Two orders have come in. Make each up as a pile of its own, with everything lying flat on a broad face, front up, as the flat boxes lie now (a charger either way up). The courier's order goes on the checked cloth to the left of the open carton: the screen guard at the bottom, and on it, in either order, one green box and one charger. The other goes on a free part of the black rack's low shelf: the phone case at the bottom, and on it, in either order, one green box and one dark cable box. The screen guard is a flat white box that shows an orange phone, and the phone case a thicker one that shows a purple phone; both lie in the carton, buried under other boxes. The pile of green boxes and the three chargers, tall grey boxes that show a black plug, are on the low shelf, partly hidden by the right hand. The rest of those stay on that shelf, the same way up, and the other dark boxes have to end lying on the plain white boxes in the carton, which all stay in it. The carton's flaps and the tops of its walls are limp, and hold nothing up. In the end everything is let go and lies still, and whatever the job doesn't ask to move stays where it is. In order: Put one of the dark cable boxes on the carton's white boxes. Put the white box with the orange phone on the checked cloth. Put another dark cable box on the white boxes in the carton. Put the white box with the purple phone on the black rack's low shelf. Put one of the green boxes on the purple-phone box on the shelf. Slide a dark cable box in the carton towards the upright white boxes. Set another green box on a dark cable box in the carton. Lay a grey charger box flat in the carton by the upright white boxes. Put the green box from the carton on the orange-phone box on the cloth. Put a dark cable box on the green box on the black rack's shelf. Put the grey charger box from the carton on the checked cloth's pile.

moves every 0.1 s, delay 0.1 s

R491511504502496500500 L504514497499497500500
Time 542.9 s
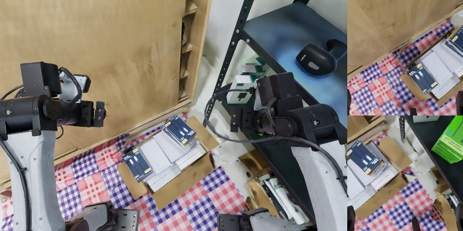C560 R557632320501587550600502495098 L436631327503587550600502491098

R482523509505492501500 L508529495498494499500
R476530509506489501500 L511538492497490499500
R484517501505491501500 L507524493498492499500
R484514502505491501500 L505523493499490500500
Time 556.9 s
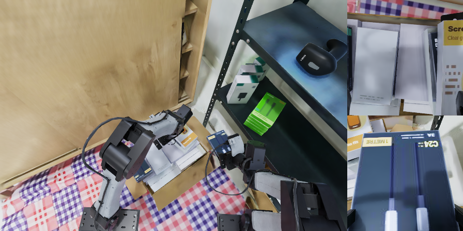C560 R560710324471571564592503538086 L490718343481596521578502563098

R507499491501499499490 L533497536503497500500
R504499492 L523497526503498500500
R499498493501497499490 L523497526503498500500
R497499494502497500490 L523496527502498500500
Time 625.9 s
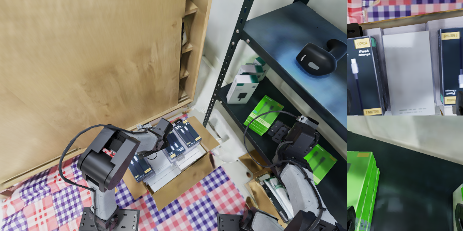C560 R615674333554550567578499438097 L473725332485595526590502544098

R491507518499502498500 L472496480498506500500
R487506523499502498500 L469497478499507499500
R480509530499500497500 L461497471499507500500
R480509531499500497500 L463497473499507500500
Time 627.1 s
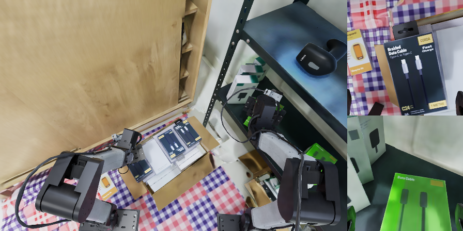C560 R598674362551542575584493447097 L450722320489596527594502535098

R514518508497503499500 L496501493
R514519506496502499500 L496501493
R512517505496502499500 L496501493
R509516506496501499500 L496501493
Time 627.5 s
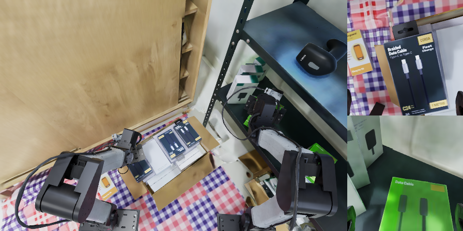C560 R601676365553541574583492446097 L450722320489596527594502534098

R508516506497500500500 L496501493
R509517505497500500500 L497501494
R509517504496501500500 L499501497
R507516503496501500500
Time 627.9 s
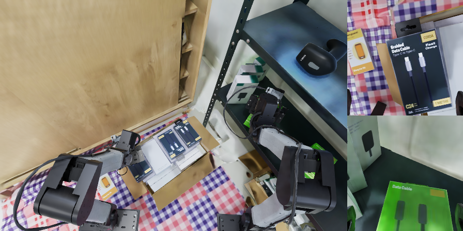C560 R603677367553541575584491446097 L449722318489596526594502533098

R505514502496501500500
R504514501497501500500
R503514500497501500500
R503515500496501500500
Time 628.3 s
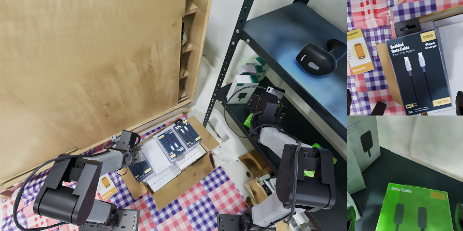C560 R603677368553540575584491446097 L449722318489596527594502533098

R503515499496501501500
R503515499496501501500
R503515499496501500500
R503515499496501500500
R503515499496501500500
R504515499496501500500
R503515499496501501500
R503515499496501501500
R503515499496501501500
R504515499496501500500
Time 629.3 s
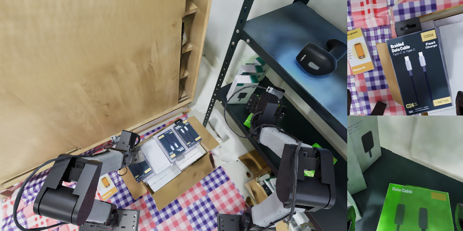C560 R603677368552540575584491446097 L449722318489596526594502533098

R504515499496502500500
R503515498496502500500
R503514498496502500500
R504514498496502500500
R499518494494502503500
R494521490491502505500
R495523488491503506500
R498518490494504506500
R501516489495505506500
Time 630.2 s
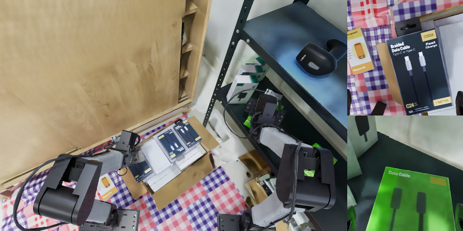C560 R603682365552549571584489446097 L449722318489596526594502533098

R504517487494505505500
R504512491496505504500
R506508493497504503500
R510506493498505502500
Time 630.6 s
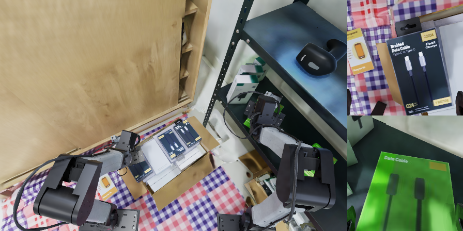C560 R603686362551554567583489445097 L449722318489596526594502533098

R510505493499506503500
R509506493501507505500
R506507493502509508500
R506509492503511510500
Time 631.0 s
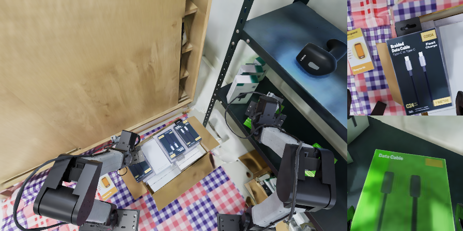C560 R604687361552555565581492443097 L449722318489596526594502533098

R504510491502510510500
R503510491501509509500
R502511490499508508500
R502510491499507507500
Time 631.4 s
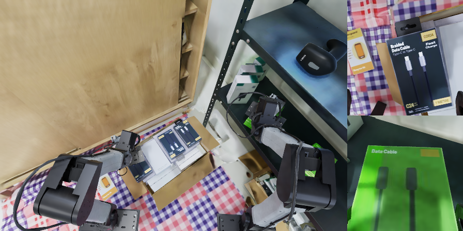C560 R604689360552558563578499437097 L449722318489596526594502533098

R503507493500506505500
R503504495500504503500
R503504495499504502500
R503504495499503501500
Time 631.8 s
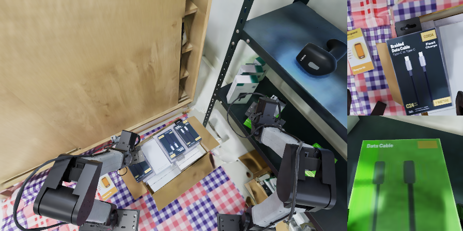C560 R604690359551560562576502435097 L449722318489596526594502533098

R504503496499503501500
R504503496499503501500
R504503496499503501500
R503503496499503501500
R504503496499503501500
R504503496499503501500
R504503496499503501500
R503503496499503501500
R504503496499503501500
R503503496499503501469
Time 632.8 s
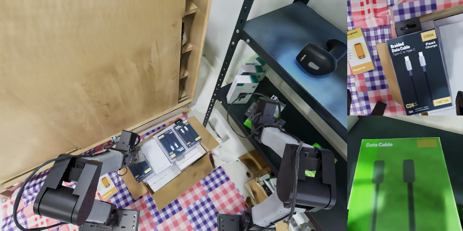C560 R604690359551560561576502435097 L449722318489596526594502533098

R503503496499503501469
R503503496499502500479
R503503496499502500480
R503503496499502500480
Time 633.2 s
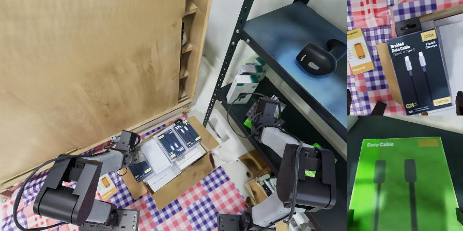C560 R604690359551560561575503434088 L449722318489596526594502533098

R503503496499502500480
R503503496
R502503497
R500497495
R498491494
R497485488498501500490
R497480485
R484480484501497498490
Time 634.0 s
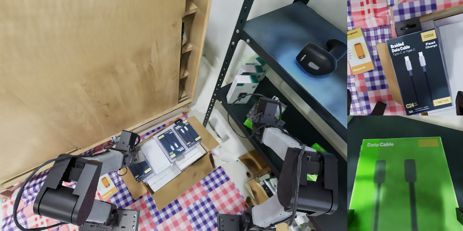C560 R603688355551563559575501434088 L449722318489596526594502533098

R471485483503493497490
R461497477501490497490
R469506481499491497490
R470504482499491496490
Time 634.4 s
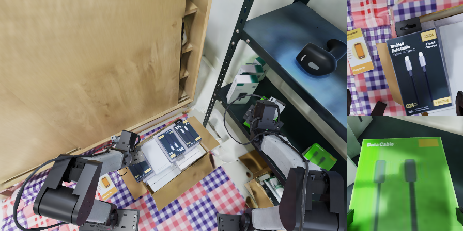C560 R595682351547560565580503440088 L449722318489596526594502533098

R467502482500490496490
R460501479501488495490
R471502484500491495490
R471507487499491495490
